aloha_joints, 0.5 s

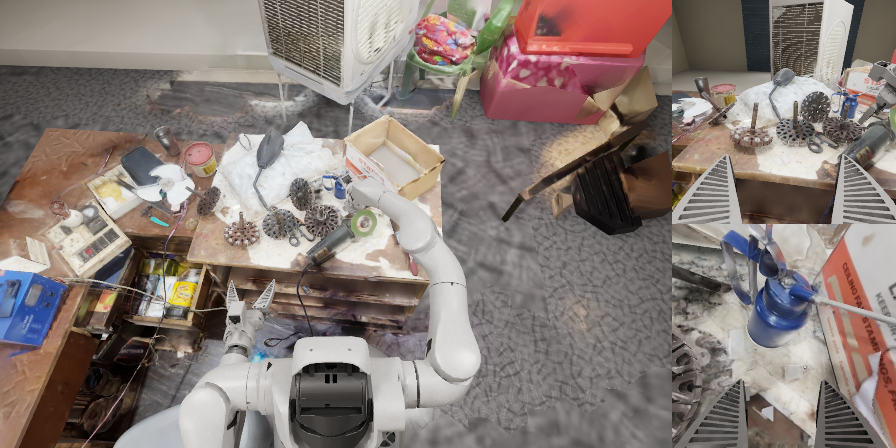R joints 38 -8 -122 -46 111 -42 -14, 732 -84 38, 47 2 -88, 46 -86 23, 83. L joints 128 -4 -7 -163 -5 18 -6, 336 255 192, 92 -1 -38, 0 -100 2, 119. Camera -94 -14 1311, 50 1 -87, -1 -100 -1
[2.233, -0.078, -0.126, -2.852, -0.083, 0.309, -0.113, 0.99, 0.664, -0.134, -2.128, -0.797, 1.944, -0.729, -0.242, 0.69]

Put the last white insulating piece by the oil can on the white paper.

[2.233, -0.078, -0.126, -2.852, -0.083, 0.309, -0.113, 0.99, 0.667, -0.195, -2.105, -0.826, 1.947, -0.682, -0.094, 0.39]
